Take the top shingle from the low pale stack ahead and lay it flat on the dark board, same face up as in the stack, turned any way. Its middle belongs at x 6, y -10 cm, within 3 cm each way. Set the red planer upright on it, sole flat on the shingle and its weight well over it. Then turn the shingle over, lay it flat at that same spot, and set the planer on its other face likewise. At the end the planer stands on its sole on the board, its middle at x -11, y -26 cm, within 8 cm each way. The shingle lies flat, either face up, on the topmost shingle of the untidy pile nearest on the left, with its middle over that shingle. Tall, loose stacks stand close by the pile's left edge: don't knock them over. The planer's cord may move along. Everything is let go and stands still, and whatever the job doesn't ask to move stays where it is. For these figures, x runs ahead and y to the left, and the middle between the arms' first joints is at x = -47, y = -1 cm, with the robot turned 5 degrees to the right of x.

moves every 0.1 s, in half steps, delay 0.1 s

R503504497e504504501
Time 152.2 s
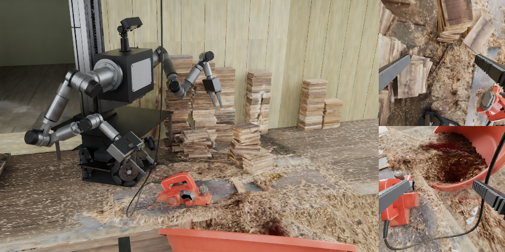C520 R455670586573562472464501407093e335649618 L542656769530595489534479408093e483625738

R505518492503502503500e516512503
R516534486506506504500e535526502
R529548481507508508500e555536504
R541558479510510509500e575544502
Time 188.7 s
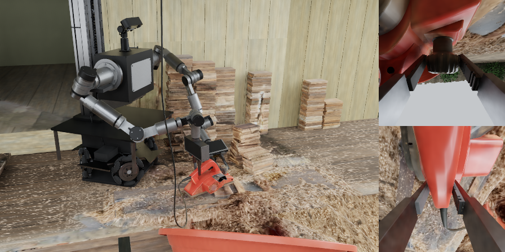C520 R509704642506600505554501416029e441640615 L546710664545547424587498550044e496605738

R529498504503492497490 L522498513500492500490
R532496506502492495490e512488517 L524498515498490501490
R529496504503494497490e511490519 L521498511498492501490
R527498505503494497490 L521498511498492501490
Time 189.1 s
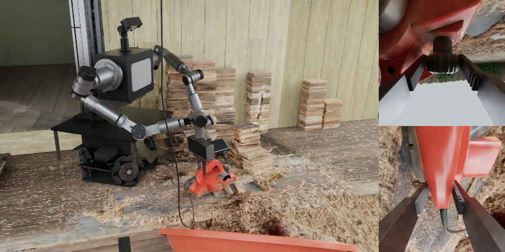C520 R515704643508599507559501419029e444638617 L551710667549547426584498555044e497605739

R530498506503494497490 L524496513498492501490
R530498506503494497490 L522496513498492501490
R527498505501494496490 L521498511500492500490
R516496503 L513498506
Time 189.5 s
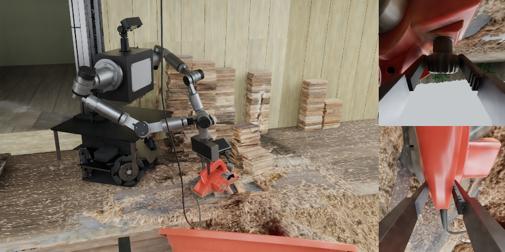C520 R520704644509599509562501422029e446635619 L554710669553547429581498559044e498605739

R516498503501498497490 L510496505498496501490
R520498503504496499490 L513498508498494501490
R522498503503496497490 L516498509498494501490
R518496504501496497490e508490516 L515496507498494501490
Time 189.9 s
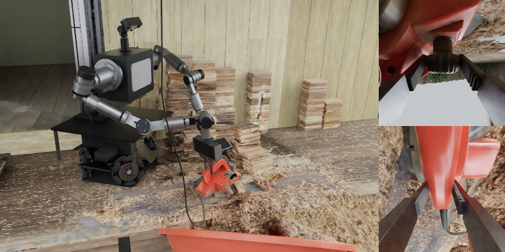C520 R523704644510599510565501424029e448633620 L557710671555547431579498561044e498605740

R517500505e507490519 L513500506
R515504505502498499490 L510504505498496501490
R510504503 L507502502
R504504501 L502504499
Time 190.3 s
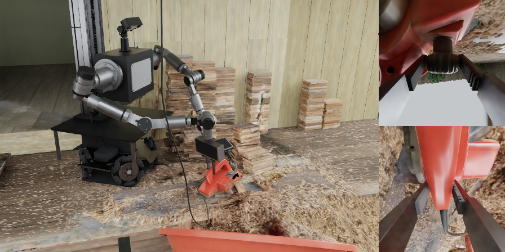C520 R525705645510599511567501425029e449631622 L559711672556547432578498563044e499606740

R502506499 L502506499
R503508501 L502506499
R503504503 L500504500
R503502501 L500504500
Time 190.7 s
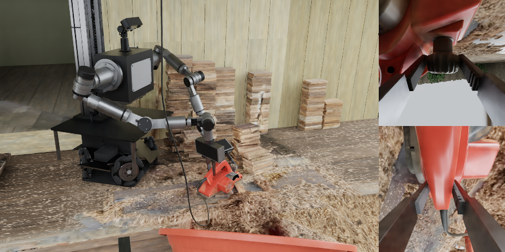C520 R526706645511599511567501426029e449631622 L559712672556547432577499563044e499608741

R500506500 L502504499
R500506500e493510509 L500504500
R500504500501500497508e493508511 L500502500499500498508
R499504498 L500502500
